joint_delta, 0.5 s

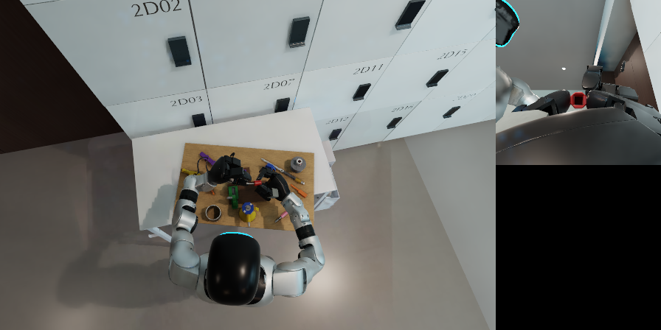R joints -21 -32 25 10 69 8 26, 296 -41 224, -21 68 70, 96 30 0, 15, tips -26 75 134, -26 96 126, -55 42 57. L joints -48 21 -20 55 50 -78 46, 300 -7 234, -22 -95 -23, 7 -25 97, 27, tips 27 64 128, 31 100 127, 56 43 50. Camera -14 -21 1181, 36 2 -93, 8 -100 1

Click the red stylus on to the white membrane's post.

R501496501497505501500485t500500500i500500500 L504498499490488505491506t500500500
